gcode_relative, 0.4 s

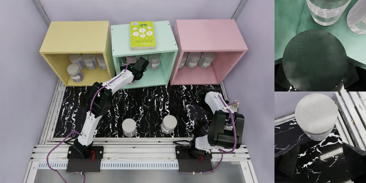R 161 -461 102, -30 -80 -52, -94 34 1, 86. L 489 58 83, 70 28 -65, 36 -93 -1, 81. Camera -144 4 974, 49 1 -87, 0 -100 -1

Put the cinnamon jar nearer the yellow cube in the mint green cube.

T1 G91 G1 X-0.4 Y1.1 Z-0.4 A0.6 B0.6 C2.9 S86.8
T2 G91 G1 X-0.4 Y-1.0 Z0.3 A-0.2 B0.0 C-0.1 S86.8
